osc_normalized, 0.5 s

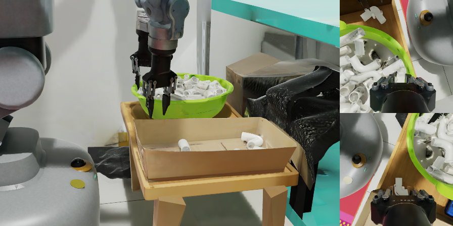R 347 -23 83, -6 13 -99, 92 40 0, 40. L 335 182 86, -9 -5 -99, -96 28 7, 28. Camera 186 -1129 477, 16 93 -33, 98 -17 0

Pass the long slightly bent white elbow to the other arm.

[-0.004, 0.006, -0.087, 0.000, 0.000, 0.000, 0.21, -0.004, -0.004, -0.022, 0.000, 0.000, 0.000, 0.46]
